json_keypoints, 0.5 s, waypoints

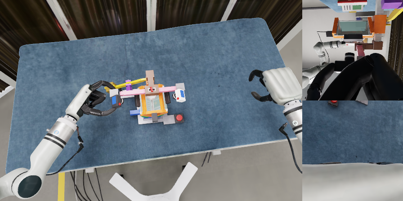R 370 -361 177, 31 46 -83, 92 9 39, 35, tips -19 95 112, -35 124 135, -30 86 77, -42 86 60, -61 81 54. L 382 97 196, -3 -100 -3, 100 -3 3, 61, tips 14 85 124, 34 135 144, 31 83 84, 45 84 67, 61 81 58. Camera 147 10 760, 35 -5 -93, -14 -99 0
{"right": {"points": [333.0, -417.0, 276.8, 344.8, -363.8, 166.4, 395.1, -358.8, 187.9], "thumb": [-18.8, 94.8, 111.9], "index": [-35.3, 123.6, 135.2], "middle": [-30.1, 86.3, 77.4], "ring": [-42.1, 85.6, 60.0], "little": [-61.0, 80.6, 53.9]}, "left": {"points": [385.6, 217.2, 199.7, 421.8, 95.9, 197.2, 341.3, 98.7, 194.5], "thumb": [13.6, 85.0, 123.8], "index": [33.6, 135.0, 143.8], "middle": [30.8, 83.2, 83.7], "ring": [44.5, 83.9, 67.5], "little": [60.9, 80.8, 57.7]}}

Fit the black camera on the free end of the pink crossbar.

{"right": {"points": [333.2, -417.0, 277.1, 341.5, -364.0, 165.3, 398.7, -358.4, 189.6], "thumb": [-18.6, 95.2, 111.2], "index": [-35.3, 122.8, 135.0], "ring": [-42.1, 85.6, 59.9]}, "left": {"points": [384.2, 205.2, 199.4, 397.2, 84.7, 195.8, 362.8, 85.9, 195.0], "thumb": [13.7, 84.9, 123.9], "index": [33.6, 134.8, 143.8]}}
